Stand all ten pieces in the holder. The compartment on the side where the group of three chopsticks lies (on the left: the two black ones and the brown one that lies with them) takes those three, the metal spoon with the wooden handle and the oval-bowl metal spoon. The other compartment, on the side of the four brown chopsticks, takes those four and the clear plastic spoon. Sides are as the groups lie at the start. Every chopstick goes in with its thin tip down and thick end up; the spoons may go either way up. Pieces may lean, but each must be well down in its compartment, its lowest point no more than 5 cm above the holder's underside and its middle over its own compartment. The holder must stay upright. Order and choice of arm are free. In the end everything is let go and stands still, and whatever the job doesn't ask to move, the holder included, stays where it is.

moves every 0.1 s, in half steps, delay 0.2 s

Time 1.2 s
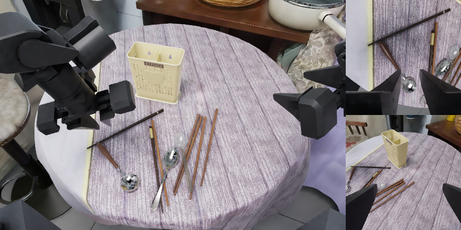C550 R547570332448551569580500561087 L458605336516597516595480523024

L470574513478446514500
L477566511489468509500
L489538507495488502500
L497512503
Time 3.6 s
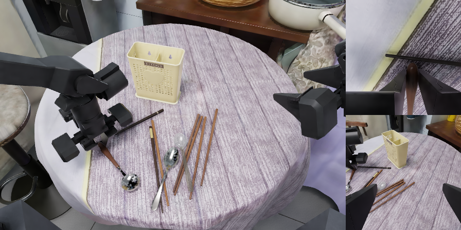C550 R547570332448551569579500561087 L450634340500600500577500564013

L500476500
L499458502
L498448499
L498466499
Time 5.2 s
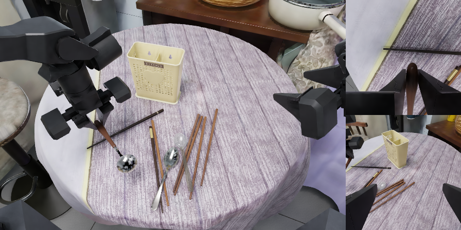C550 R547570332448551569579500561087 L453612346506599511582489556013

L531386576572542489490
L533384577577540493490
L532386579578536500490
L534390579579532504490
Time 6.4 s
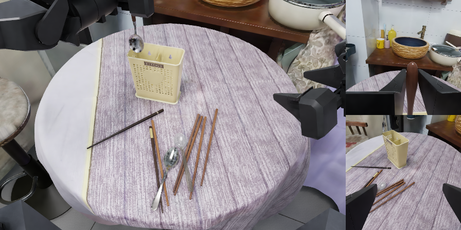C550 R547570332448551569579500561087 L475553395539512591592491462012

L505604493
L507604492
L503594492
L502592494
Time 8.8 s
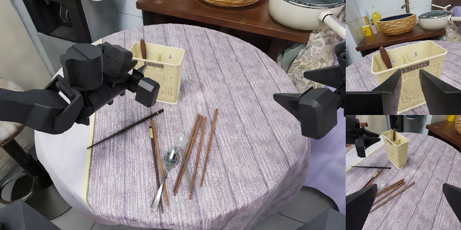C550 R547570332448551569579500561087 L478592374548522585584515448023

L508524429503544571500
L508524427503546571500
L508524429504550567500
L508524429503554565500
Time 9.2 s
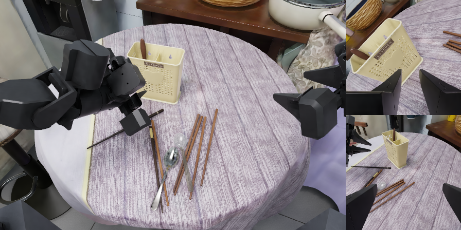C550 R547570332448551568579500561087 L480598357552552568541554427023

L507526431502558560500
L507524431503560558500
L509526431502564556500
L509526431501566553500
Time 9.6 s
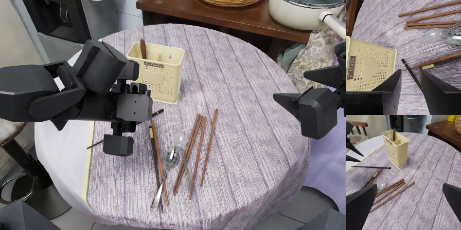C550 R547570332448551568579500561087 L481603342547574549484561422023

L508528433499568551500
L506528432500568549500
L508526433498570544500
L508528435496572543500
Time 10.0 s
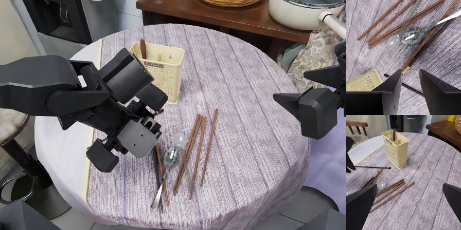C550 R547570332448551568579500561087 L482608328535589528432545442023

L507526437494574540500
L508528435493576540500
L510534427493574533500
L509540419490574530500
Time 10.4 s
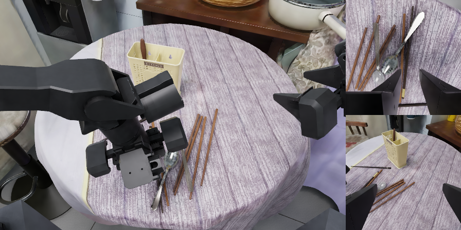C550 R547570332448551568579500561087 L483614315516598511403518485023

L508542433493554521500
L509540448497532509500
L505526474499512504500
L503508492
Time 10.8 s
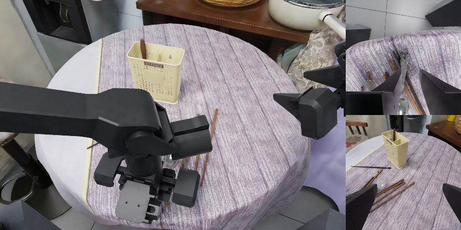C550 R547570332448551568579500561087 L484621301500600500404500528023

hold
hold
hold
hold
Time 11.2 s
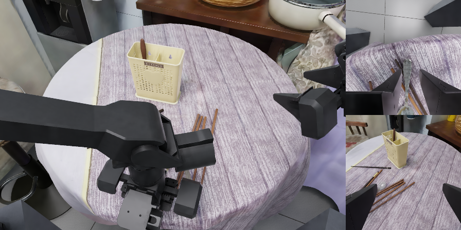C550 R547570332448551569579500561087 L485623299499600500405499530023

L500526500
L500552500
L500554500
L500542500
L501524503
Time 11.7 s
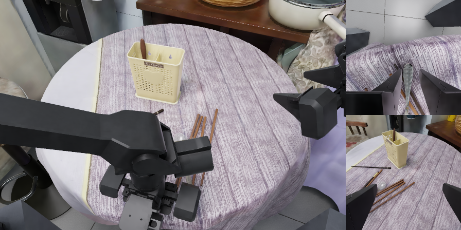C550 R547570332448551569579500561087 L485630299500600500405500531023

L501514503
L504506508
L503502510
L502500507500500500478
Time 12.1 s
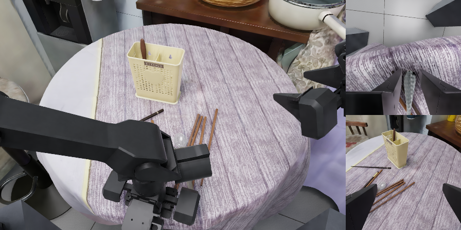C550 R547570332448551569579500561087 L485634299500600500405500531023

L499500502500500500478
L497502501500500500488
L499500502500500500489
L500500500500500500489
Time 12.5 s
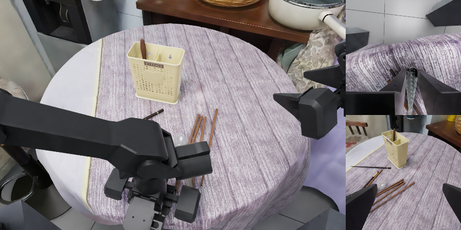C550 R547570332448551569579500561087 L485634300500600499405500531012

L498488499
L500476500
L502458501
L499446502
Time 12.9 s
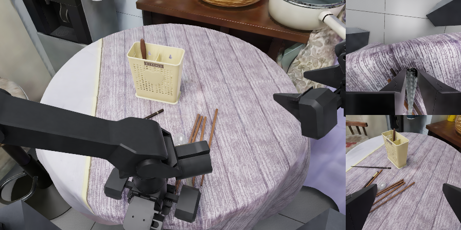C550 R547570332448551569579500561087 L486634300500600499405500531012

L500462500
L500488500
hold
hold
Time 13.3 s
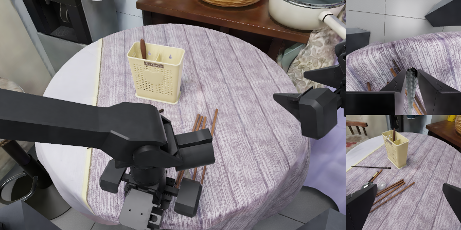C550 R547570332448551569579500561087 L485626300500600499405500531012

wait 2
L497468514501492496490
L496438530502482494490
L497412556507456481490
L493406576510434472490
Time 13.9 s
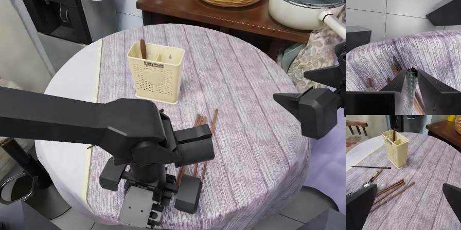C550 R547570332448551569579500561087 L485622302501600500404501528012

L494412578509422463490
L494424572507424460490
L494432568504424459490
L494432572504424457490
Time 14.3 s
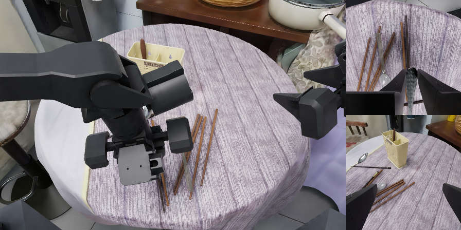C550 R547570332448551569579500561087 L484605316518598510403520484012

L492434571501426454490
L493434574502428452490
L492432578499430449490
L491434575497432446490
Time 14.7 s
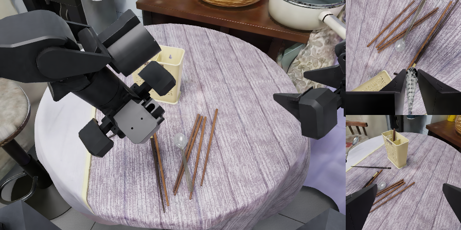C550 R547570332448551569579500561087 L483592330536589529434546441012

L490434577499434442490
L490434577498436440490
L489434581496440437490
L491434581497442435490
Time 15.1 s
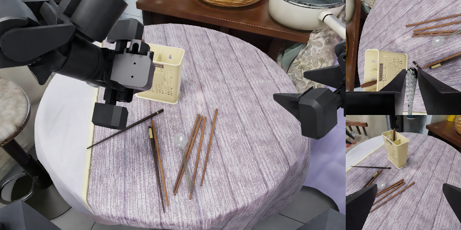C550 R547570332448551569579500561087 L483580346548572549489561422012

L490434583498446432490
L490434583499450430490
L490436585498456425490
L489436587499458423490
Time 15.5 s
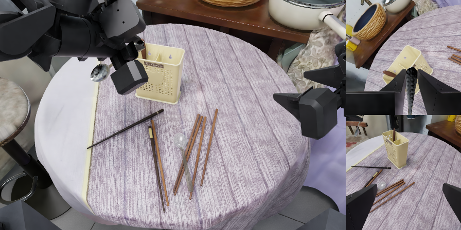C550 R547570332448551569579500561087 L481567363552549570547551428012

L486440597502462422490
L486438601504464421490
L487464605505472438490
L490486602504478457490
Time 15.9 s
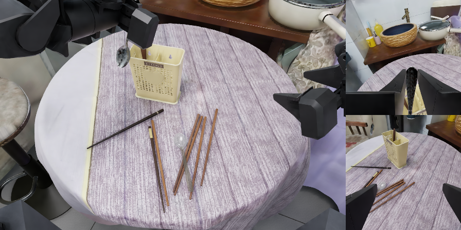C550 R547570332448551569579500561087 L479555382547522585584516449012

L494544559502488482490
L500584517503496492490
L506608494
L506608494
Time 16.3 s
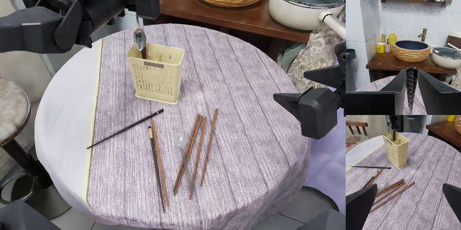C550 R547570332448551569579500561087 L477555398539509592592494462012

L507598492
L505594493
L504570495
L504550495
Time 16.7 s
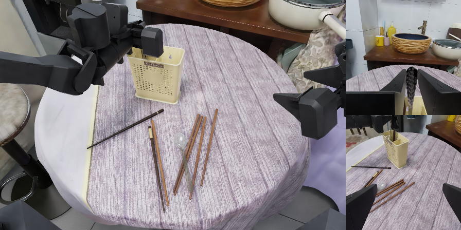C550 R547570332448551569579500561087 L478577396539508592592494461012

L501522498500500500515
L501508498500500500515
L500500500500500500514
hold
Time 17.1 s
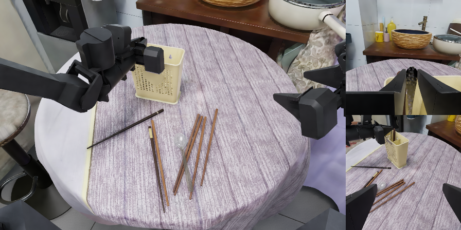C550 R547570332448551569579500561087 L478588395539508592592494461013

hold
hold
hold
hold
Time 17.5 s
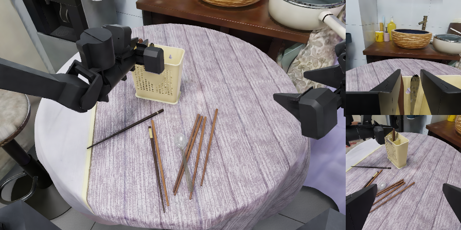C550 R547570332448551569579500561087 L478588395539509592592494461026

hold
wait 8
L494500475498502499500
L486500449494504500500
L490516418462508500500
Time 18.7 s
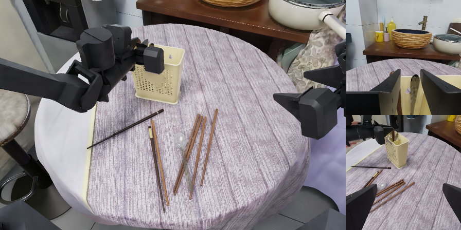C550 R547570332448551569579500561087 L478588395539509592592494461026

L495532403432512500500
L504548402413508502500
L509552412410502503500
L516554419410492509500
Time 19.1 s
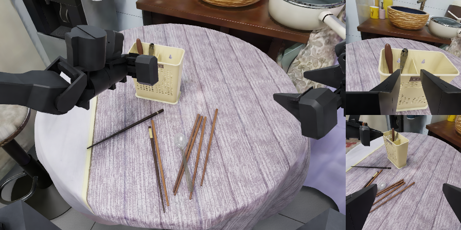C550 R547570332448551569579500561087 L476591378543536582590481461026

L519562420410488515500
L520564424416480524500
L520568429418476529500
L522574429424472535500
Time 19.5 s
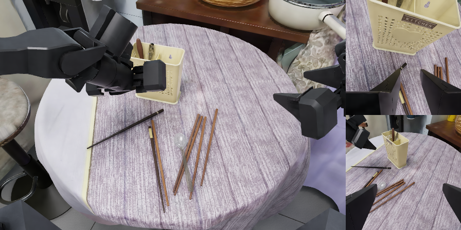C550 R547570332448551569579500561087 L479602362534581548594470483026

L524576432427468540500
L520572450452478530500
L516566465474490519500
L510538484491498507500
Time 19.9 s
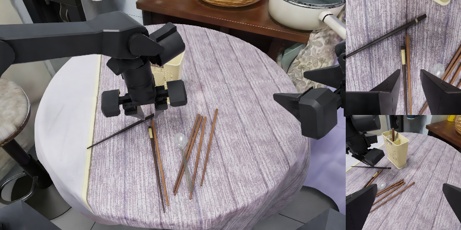C550 R547570332448551569579500561087 L483617349506600506599493513026

L503512497
hold
hold
hold
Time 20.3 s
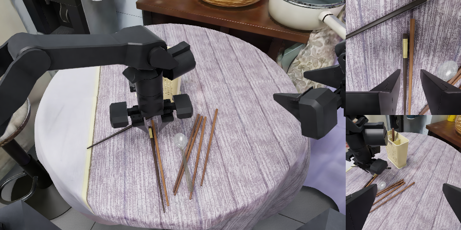C550 R547570332448551569579500561087 L485623346500600499599500517026

hold
L501526496
L503554492502502501500
L503556497
L500544500
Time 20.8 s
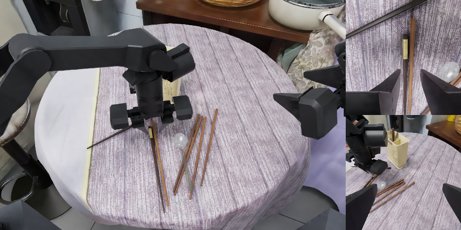C550 R547570332448551569579500561087 L485626345500600499599500516026

L499524502
L497516501
L501506503501500498475
L500504500500500500475
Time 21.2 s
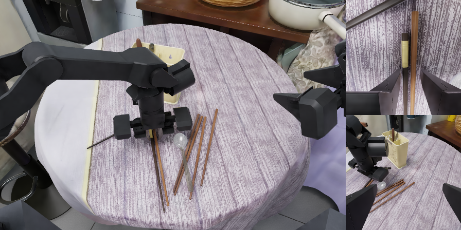C550 R547570332448551569579500561087 L485634345500600500599500515026

L498500499500500500489
L499500502500500500493
L497502501500500500493
L500502500500500500492
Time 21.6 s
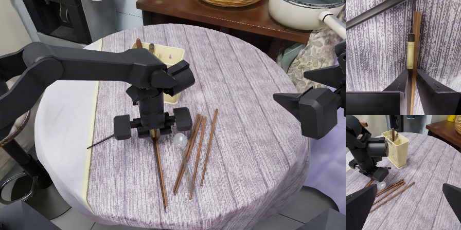C550 R547570332448551569579500561087 L485634345500600500599499515008

hold
hold
L500488500
L500476500
L499458497
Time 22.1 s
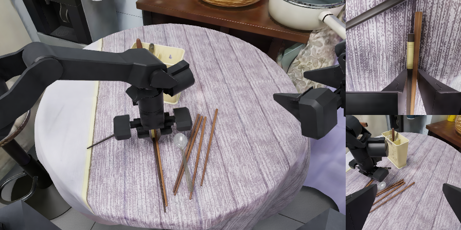C550 R547570332448551569579500561087 L485634345501600500599499515010

L500444500
L500462500
L500488500
hold
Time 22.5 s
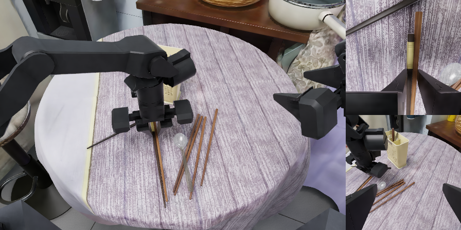C550 R547570332448551569579500561087 L485626345500600500599500515010

hold
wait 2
L499464502
L497428503500498500491
L494386517506500494491
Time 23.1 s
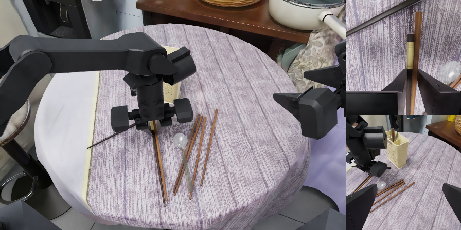C550 R547570332448551569579500561087 L485626345500600500599500515010

L490368528513504487491
L489358545534516474491
L489362556551526463491
L488364570566528462491
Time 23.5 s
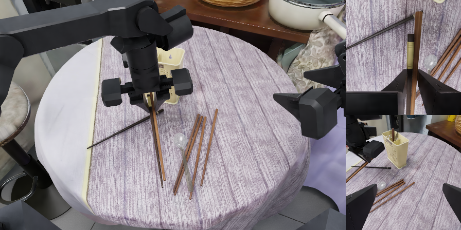C550 R547570332448551569579500561087 L485606348505600504599495515010

L486366578571524465491
L484372583577520472491
L482378589580516477491
L479382598584508485491
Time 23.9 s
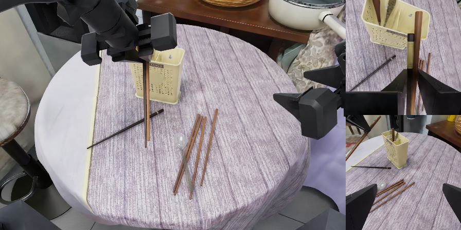C550 R547570332448551569579500561087 L483579361532586539595470489010

L477384602584502489491
L477398610582494495491
L473404614577490499491
L479456598552488501491
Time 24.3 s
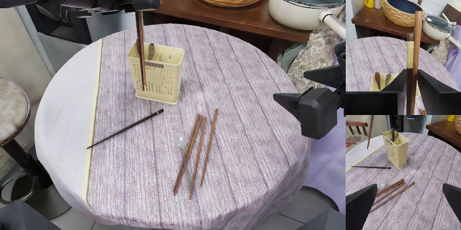C550 R547570332448551569579500561087 L479555381546548575589472464010

L485504580529488502491
L499562534509494499491
L504592499
L510606482
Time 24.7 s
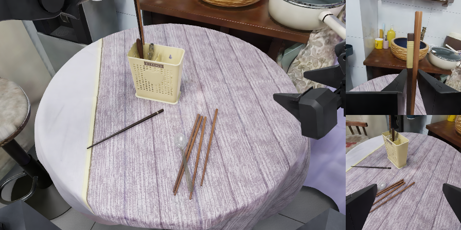C550 R547570332448551569579500561087 L475548402540515590591487461010

L508606482
L508598484
L505592485
L506568489
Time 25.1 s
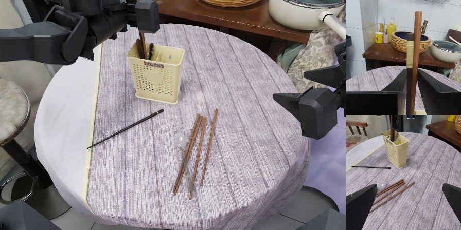C550 R547570332448551569579500561087 L477566399540515590591487461010

L505550491
L501524496500500500520
L501512498500500500520
L500502500500498500517
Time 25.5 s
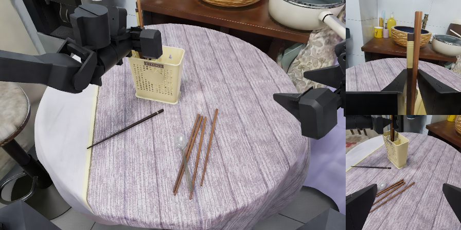C550 R547570332448551569579500561087 L478581397540515590591487461011

hold
hold
hold
hold
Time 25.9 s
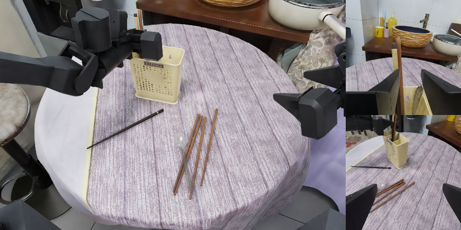C550 R547570332448551569579500561087 L477582396539515591592488462028

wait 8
L490496473499504502500
L481496445496506505500
L474518417475516529489
L477540397456526553489
L482568399444534565500
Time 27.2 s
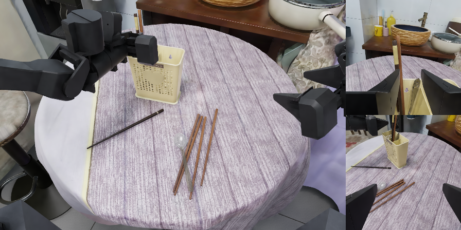C550 R547570332448551569579500561087 L475581389541519589591489460024

L490578412444536563500
L497590429443538561500
L501600437441540560500
L511606451441540556500
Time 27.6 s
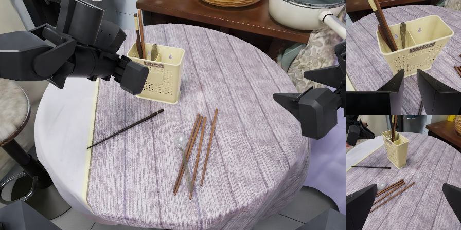C550 R547570332448551569579500561087 L472592372542561567582506443016

L512612464437540554500
L516596484456528536500
L519576500475516517500
L513542506492504506500
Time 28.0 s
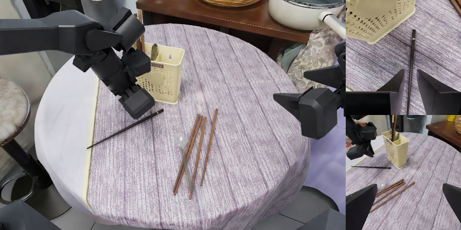C550 R547570332448551569579500561087 L473615361521596519558503418016

L504512501
hold
hold
hold
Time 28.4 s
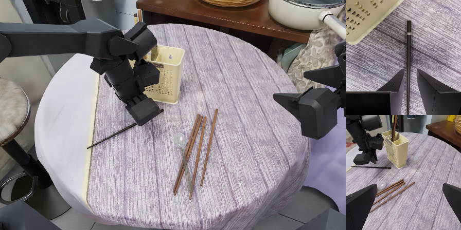C550 R547570332448551569579500561087 L475623362517598511554500416016

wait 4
L500528500
L502554501
L502556501
L499544502
L500524500
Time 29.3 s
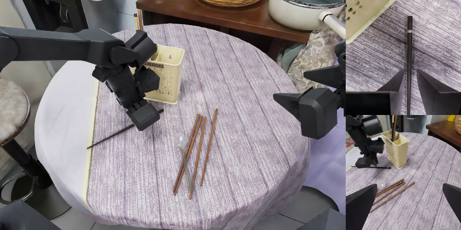C550 R547570332448551569579500561087 L475628361517598511554500416016

L500516500
L502506501500500500484
L501502503500500500484
hold
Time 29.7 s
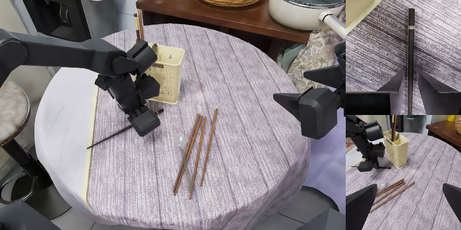C550 R547570332448551569579500561087 L475634361517598511554500416011

hold
hold
L500488500
L498478499
L501458498
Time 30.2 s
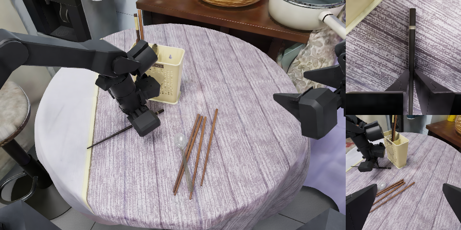C550 R547570332448551569579500561087 L475634361517598511554500416005

L501448498
L501464498
L500488500
hold
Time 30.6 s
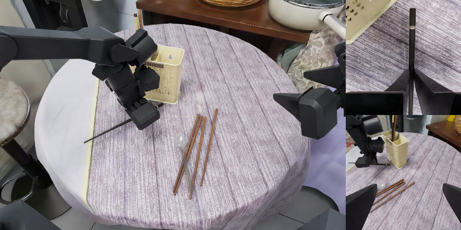C550 R547570332448551569579500561087 L475626361517598511554500416005

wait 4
L499462502506498496496
L501424503509496493496
L500380513529486476496
L498356523548478464496
